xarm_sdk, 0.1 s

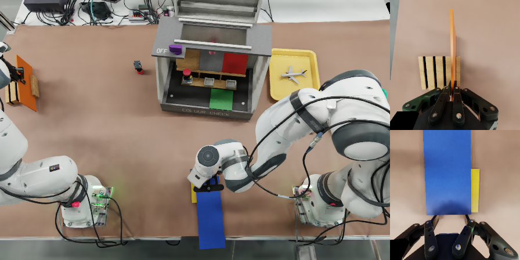R 71 -21 8, -1 0 -100, -7 100 0, 70. L 531 914 94, 1 0 -100, 33 -94 0, 5. Camera -88 16 1042, 35 1 -94, 0 -100 -1
right.set_servo_cartesian([70.6, -21.3, 7.6, -179.8, -0.4, -175.7])
right.set_gripper_position(700)
left.set_servo_cartesian([530.7, 914.2, 93.5, 179.9, -0.3, 19.4])
left.set_gripper_position(52)

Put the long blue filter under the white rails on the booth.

right.set_servo_cartesian([70.7, -22.0, 9.8, -179.9, -0.2, -175.4])
right.set_gripper_position(702)
left.set_gripper_position(26)
